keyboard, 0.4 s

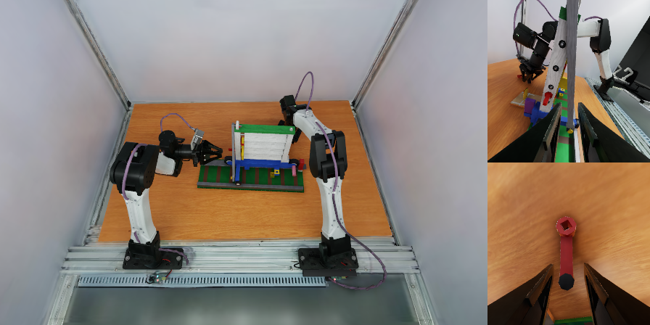R 187 920 686, -3 97 24, 90 13 -42, 42. L -94 790 522, 100 -1 -6, -6 -31 -95, 24. Camera 944, 0 85 52, 100 0 0

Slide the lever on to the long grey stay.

R> x37 L> x1
